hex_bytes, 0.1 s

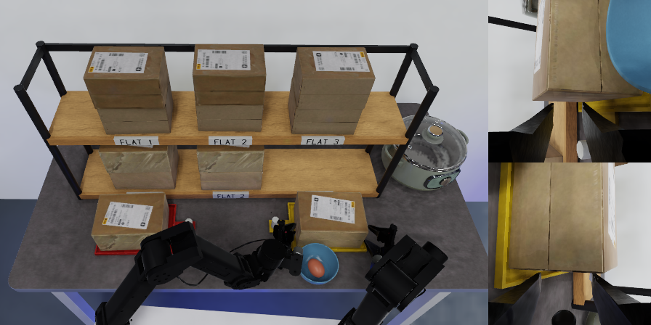R 389 1018 524, -42 38 83, 1 -91 42, 50. L 163 1004 532, 55 27 79, 2 94 -33, 28. Camera 1084, 2 79 61, 100 -2 0

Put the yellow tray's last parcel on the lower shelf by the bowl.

86980580D7DE83D82A73E87D80580A80185E7F5B12
